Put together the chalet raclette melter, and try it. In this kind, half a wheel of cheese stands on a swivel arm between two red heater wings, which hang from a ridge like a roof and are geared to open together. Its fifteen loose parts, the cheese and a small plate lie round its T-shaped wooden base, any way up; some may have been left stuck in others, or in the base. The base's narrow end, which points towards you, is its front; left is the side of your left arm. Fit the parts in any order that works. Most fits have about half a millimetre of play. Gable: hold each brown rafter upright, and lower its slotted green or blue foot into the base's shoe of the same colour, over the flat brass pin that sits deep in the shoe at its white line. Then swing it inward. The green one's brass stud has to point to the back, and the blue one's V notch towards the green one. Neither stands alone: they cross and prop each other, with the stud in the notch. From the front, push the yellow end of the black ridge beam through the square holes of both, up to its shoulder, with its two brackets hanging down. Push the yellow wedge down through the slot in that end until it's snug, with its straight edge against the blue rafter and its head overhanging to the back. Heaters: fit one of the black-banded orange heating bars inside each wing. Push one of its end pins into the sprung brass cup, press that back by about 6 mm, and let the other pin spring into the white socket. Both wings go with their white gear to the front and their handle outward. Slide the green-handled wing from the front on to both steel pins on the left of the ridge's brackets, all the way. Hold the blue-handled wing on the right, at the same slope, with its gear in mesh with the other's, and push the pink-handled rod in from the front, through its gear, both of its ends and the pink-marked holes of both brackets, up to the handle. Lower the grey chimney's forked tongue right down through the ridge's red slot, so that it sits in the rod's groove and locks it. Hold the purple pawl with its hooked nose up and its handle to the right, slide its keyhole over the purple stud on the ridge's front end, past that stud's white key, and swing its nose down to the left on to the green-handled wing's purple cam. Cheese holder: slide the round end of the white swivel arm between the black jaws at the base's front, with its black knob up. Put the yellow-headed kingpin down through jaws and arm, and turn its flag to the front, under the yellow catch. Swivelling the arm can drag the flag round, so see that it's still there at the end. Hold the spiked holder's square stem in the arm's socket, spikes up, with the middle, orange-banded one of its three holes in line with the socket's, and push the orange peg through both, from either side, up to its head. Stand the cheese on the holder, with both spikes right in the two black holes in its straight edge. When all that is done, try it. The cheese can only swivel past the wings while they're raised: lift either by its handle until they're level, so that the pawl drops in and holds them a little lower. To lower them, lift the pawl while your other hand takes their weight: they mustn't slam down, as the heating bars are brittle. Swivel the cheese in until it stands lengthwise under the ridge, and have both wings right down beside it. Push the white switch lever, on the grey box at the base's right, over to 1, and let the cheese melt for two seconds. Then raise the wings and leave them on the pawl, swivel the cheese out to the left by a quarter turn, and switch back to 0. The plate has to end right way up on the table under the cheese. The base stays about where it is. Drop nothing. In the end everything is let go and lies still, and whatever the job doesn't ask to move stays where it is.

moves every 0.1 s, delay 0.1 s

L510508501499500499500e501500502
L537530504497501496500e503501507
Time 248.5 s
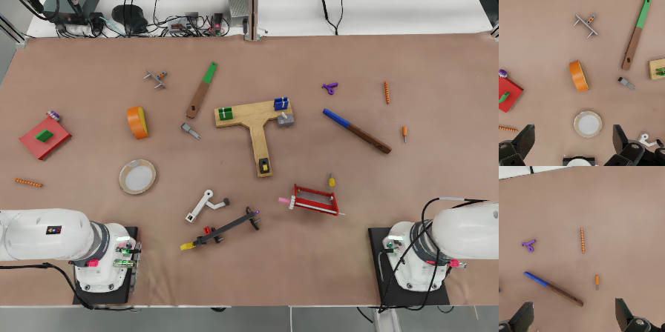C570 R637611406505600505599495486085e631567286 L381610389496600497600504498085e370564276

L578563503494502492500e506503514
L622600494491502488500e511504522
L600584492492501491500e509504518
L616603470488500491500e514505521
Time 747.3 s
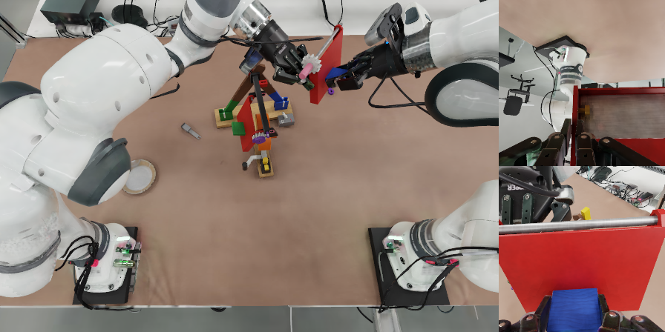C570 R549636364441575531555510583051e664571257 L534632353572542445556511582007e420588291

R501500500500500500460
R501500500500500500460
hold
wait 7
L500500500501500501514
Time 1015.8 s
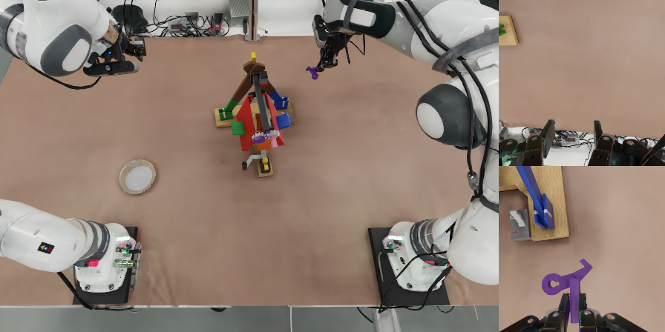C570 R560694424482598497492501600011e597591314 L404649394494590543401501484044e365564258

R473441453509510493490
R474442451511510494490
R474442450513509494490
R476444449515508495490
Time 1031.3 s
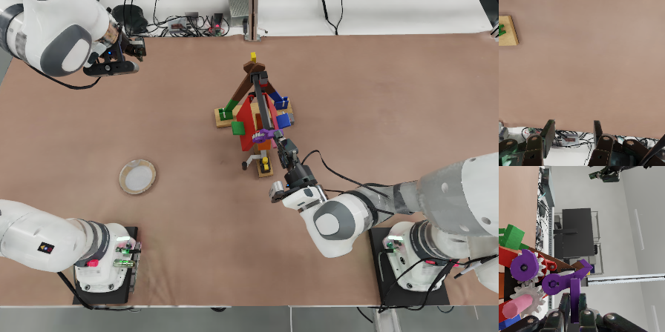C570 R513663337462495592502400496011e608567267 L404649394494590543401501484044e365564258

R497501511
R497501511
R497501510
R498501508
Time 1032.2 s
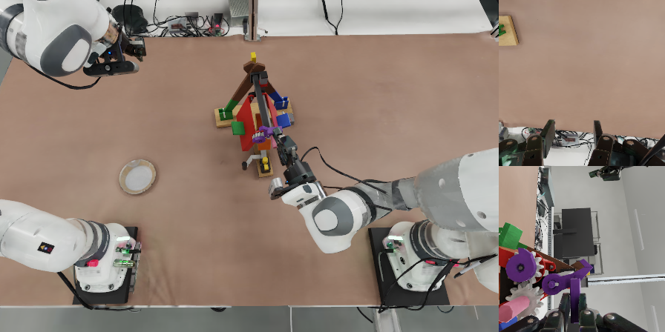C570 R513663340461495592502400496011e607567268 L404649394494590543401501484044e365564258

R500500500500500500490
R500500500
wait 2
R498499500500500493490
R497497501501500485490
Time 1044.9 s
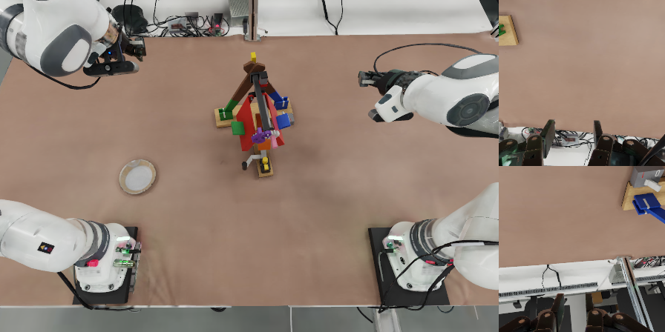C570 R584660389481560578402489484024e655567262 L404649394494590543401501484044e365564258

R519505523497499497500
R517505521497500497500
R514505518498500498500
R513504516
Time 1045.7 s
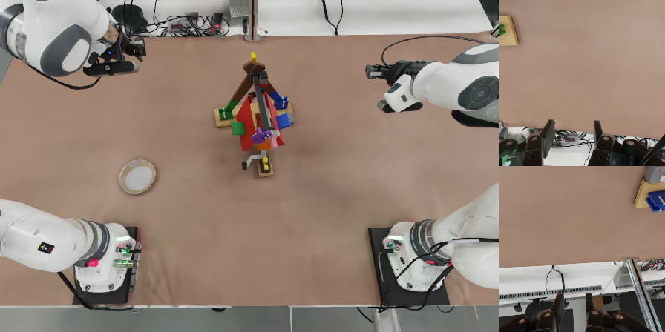C570 R591661395481562576402490484024e652566265 L404649394494590543401501484044e365564258

R509504512
R507504510
R506504509
R506504508
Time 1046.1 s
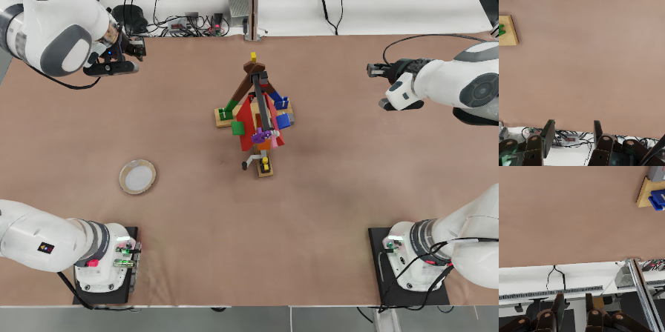C570 R592661396481563576402490484024e651566266 L404649394494590543401501484044e365564258

R506504508
R505503508
R504503507
R504502506
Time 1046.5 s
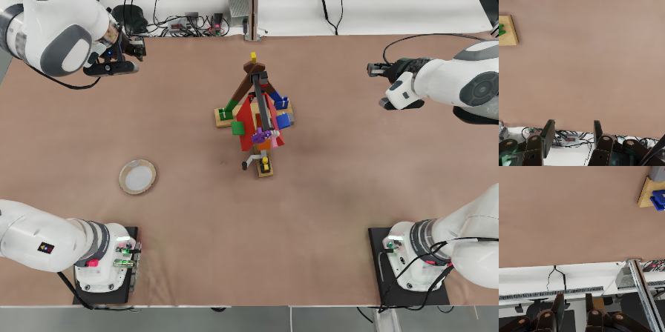C570 R592661397482563576402491484024e650566267 L404649394494590543401501484044e365564258

R504502505
R504502505
R504502505
R504502505
R504502505
R504502505
R503502504
R502502503
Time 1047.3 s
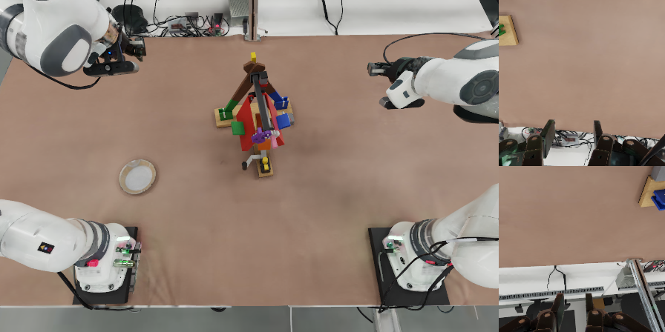C570 R593661397482563575402491484024e649566267 L404649394494590543401501484044e365564258

R501502502
hold
hold
L495506500499497499500e501500502
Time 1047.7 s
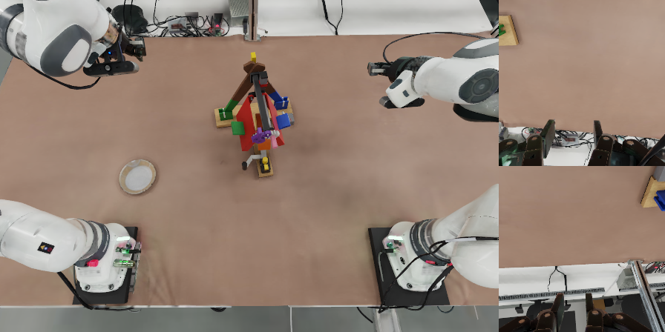C570 R593662398482564575402492484024e648566268 L404649394494590543401501484044e365564258

L483521497494488496500e503499508
L465543493487476492500e506499518
L448568484479462487500e508499531
L435590474472448484500e509499546
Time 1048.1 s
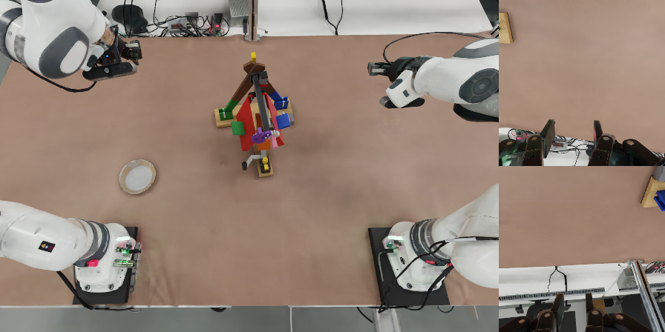C570 R594662398482564575402491484024e648566268 L398654392492593537405504470044e365564259

L429604463467437482500e508501560
L431610450463428481500e505505570
L438608438460421482500e500509576
L450600429457417483500e493513577
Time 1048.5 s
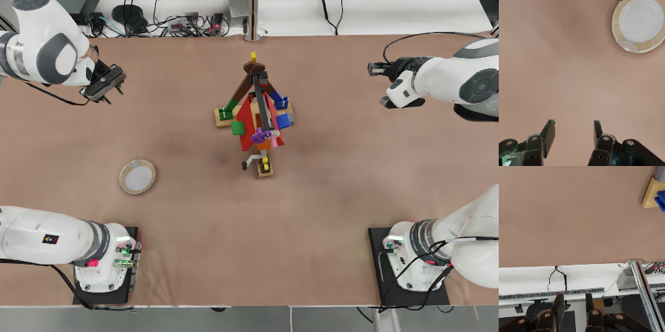C570 R594662398482564575402492483024e648566268 L374683378497600502444500417044e366564271

L463587426456417485500e486518575
L477573429456419486500e481521571
L489559436457424488500e476524563
L498546447460432489500e473524555
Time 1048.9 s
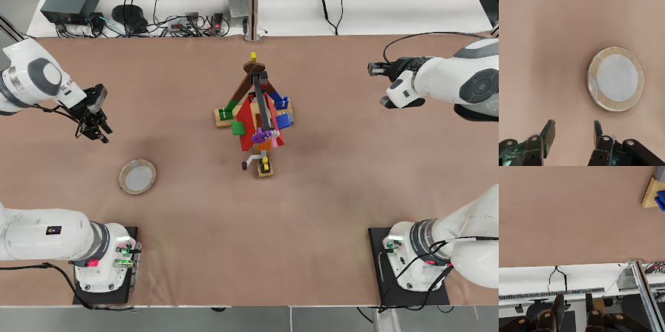C570 R594662398482563575402492484024e648566268 L360710354527591468522462410044e363568289

L504534460465442490500e474523546
L507523473472454491500e478521536
L508514486480468493500e485516526
L507507496488481495500e491511517
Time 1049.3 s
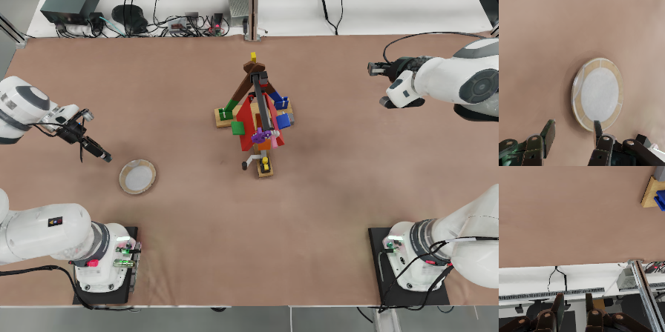C570 R594662398482563575402491484024e648566268 L359720339555576464559435452044e356573300

L507502503493490496500
L507499506496494497500
L506499507498496497500
L506499507498496497500
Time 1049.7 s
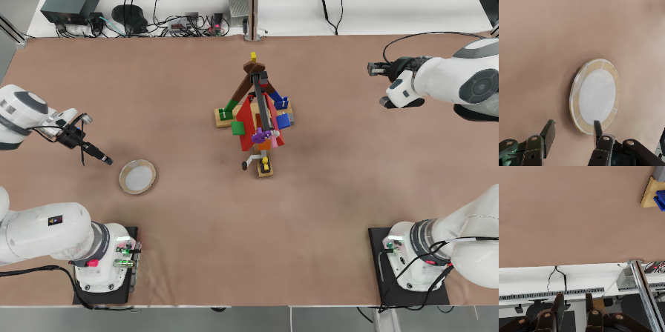C570 R593662398482563575402491484024e648566268 L359722337559573465562431462044e354574302

L506499507499496496500
L506499507499497496500
L505499507499497497500
L505499507499497497500
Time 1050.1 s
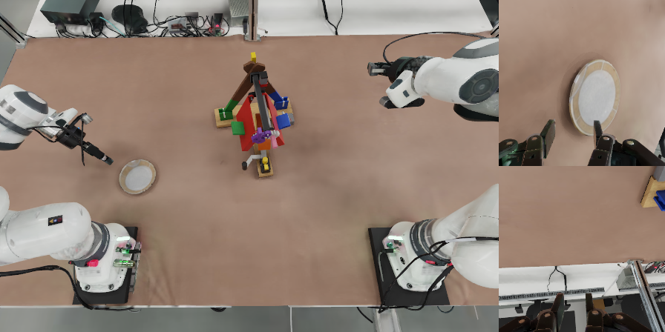C570 R593662398482563575402491484024e648566268 L359722338559573465563431463044e354574303

L505499507499497497500
L505499507499497497500
L505499507499497497500
L505499507499497497500
L504500506499498497500
L502501504
L500503502
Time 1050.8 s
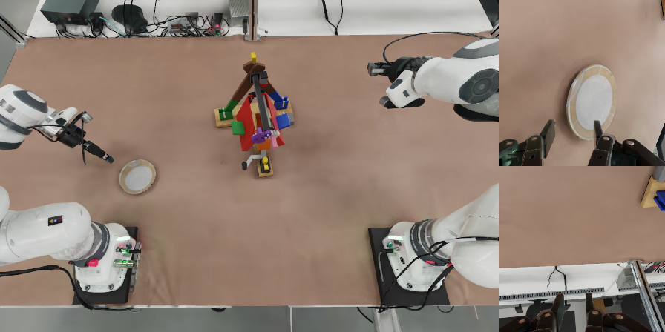C570 R593662398482563575402491484024e648566268 L361721339561571466562430464044e354574303

L499503501
L499503501
L499502501
L499502501
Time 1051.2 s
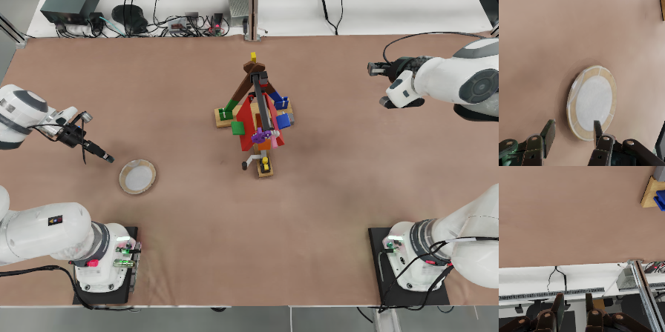C570 R593662398482563575402491484024e648566268 L361721339562571466562430465044e354575303

L499502500
L500503500
L500503500
L500503500
L500502500
L500502501
L499502501
L499502501
L500502501
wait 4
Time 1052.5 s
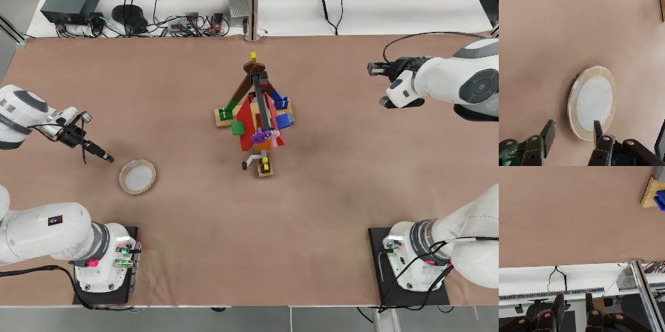C570 R593662398482563575402492484024e648566268 L360721339562571466562429466044e354575304

hold
hold
hold
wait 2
L505507496500500500480
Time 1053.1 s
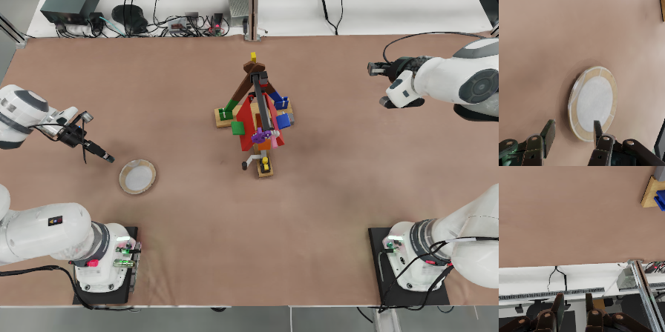C570 R593662398482563575402492484024e648566268 L361722339562571466562429465044e354575305

L510514493500500500480
L509514493500500500480
L511517491
L511517491
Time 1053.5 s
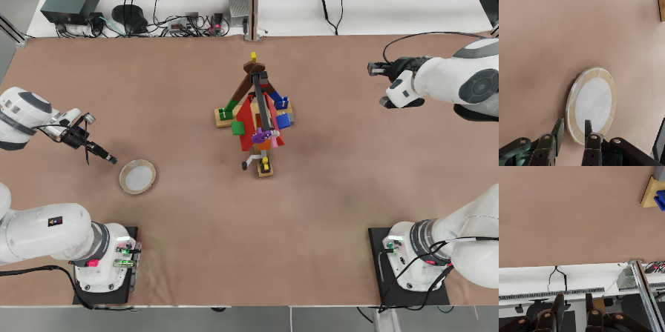C570 R593662398482563575402492484024e648566268 L363724339563569465560428466024e354576306

L509514492
L510512492
L509510493
L509510493
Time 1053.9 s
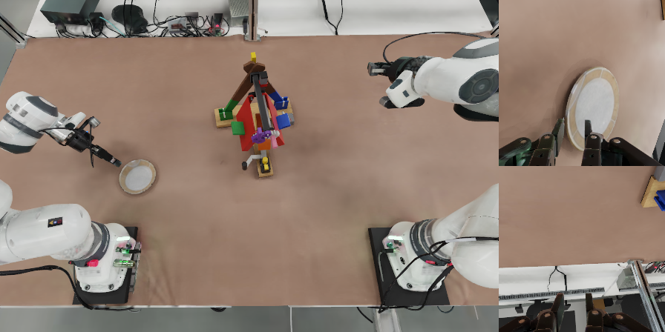C570 R593662398482563575402492484024e648566268 L365727337564569465560427466024e354578308

L509510493
L509510493
L509510492
L508509493
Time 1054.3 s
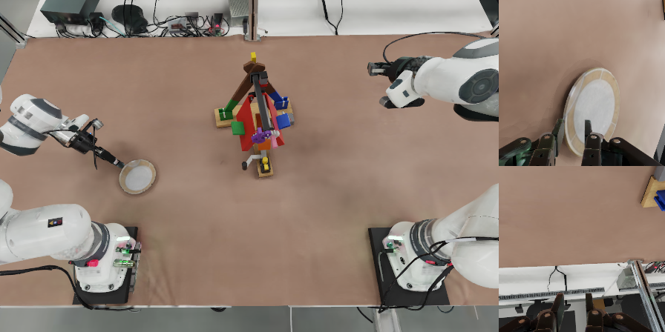C570 R593662398482563575402492484024e648566268 L367728336564569465560427466024e355578309

L506507494
L504505495
L502504496
L502504496
